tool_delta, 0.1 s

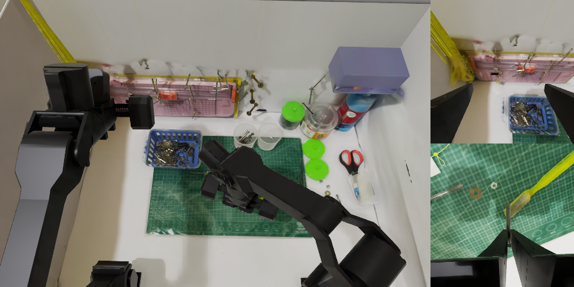R 66 737 175, 9 100 -4, 93 -10 -36, 3. L -209 500 334, 0 64 77, 100 0 -1, 86. Camera 790, 0 90 43, 100 0 0

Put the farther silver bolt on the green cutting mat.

R469458499507500500497 L500500500500500500500
